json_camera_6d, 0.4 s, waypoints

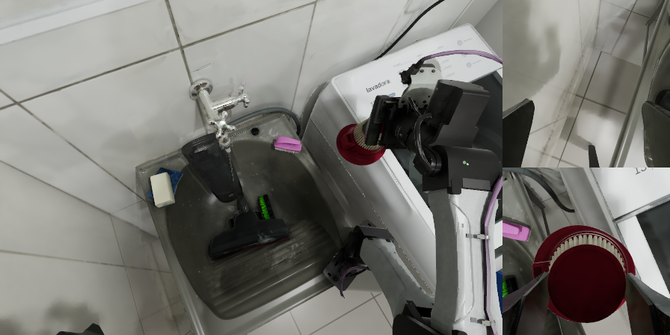R 288 -92 609, -5 -50 86, 100 -2 4, 59. L -266 270 389, -61 -33 72, 70 -66 28, 87. Camera 781, 0 -39 -92
{"right": {"position": [0.288, -0.092, 0.609], "rotation": [0.006, -0.863, -0.505, 0.999, -0.018, 0.043], "gripper": 0.059}, "left": {"position": [-0.266, 0.270, 0.389], "rotation": [-0.386, -0.674, -0.630, 0.696, -0.661, 0.280], "gripper": 0.087}}

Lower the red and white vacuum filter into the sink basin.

{"right": {"position": [0.164, -0.011, 0.624], "rotation": [-0.289, -0.805, -0.517, 0.878, -0.439, 0.192], "gripper": 0.018}, "left": {"position": [-0.266, 0.270, 0.388], "rotation": [-0.385, -0.674, -0.631, 0.696, -0.661, 0.281], "gripper": 0.087}}
